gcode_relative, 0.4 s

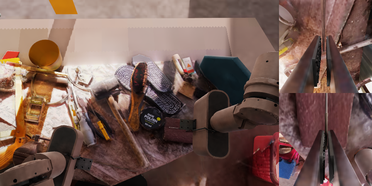R 366 -304 43, 1 1 -100, 99 -17 1, 3. L 305 47 40, 2 4 -100, -96 27 -1, 5. Camera 322 -100 651, 26 -8 -96, -6 -100 7

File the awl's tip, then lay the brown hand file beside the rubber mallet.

T1 G91 G1 X1.1 Y-2.1 Z-6.0 A-0.4 B0.5 C0.1 S0.0
T2 G91 G1 X-0.6 Y-1.8 Z-7.2 A0.0 B0.0 C0.0 S0.0
